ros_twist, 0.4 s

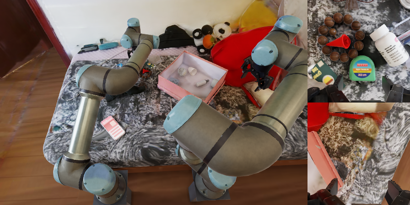R 368 -446 316, 0 1 -100, -93 -37 0, 88. L 850 111 56, -1 0 -100, 0 100 0, 72. Camera -166 14 980, 57 0 -82, -4 -100 -3

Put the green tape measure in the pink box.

right_twist: {linear: {x: 0.000, y: 0.000, z: 0.000}, angular: {x: 0.00, y: 0.00, z: 0.00}}
right_gripper: {position: 0.088}
left_twist: {linear: {x: 0.000, y: 0.001, z: -0.062}, angular: {x: 0.00, y: 0.00, z: 0.00}}
left_gripper: {position: 0.071}
